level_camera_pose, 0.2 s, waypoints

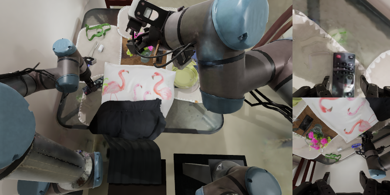R -25 344 345, -53 64 55, -73 0 -69, 64. L -309 735 384, 0 100 1, -61 -1 79, 64. Camera 760, 0 92 39, 100 0 0
R494586336447564555427500431064 L423684346500600501439499579064

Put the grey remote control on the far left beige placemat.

L423685346500600500440500580064
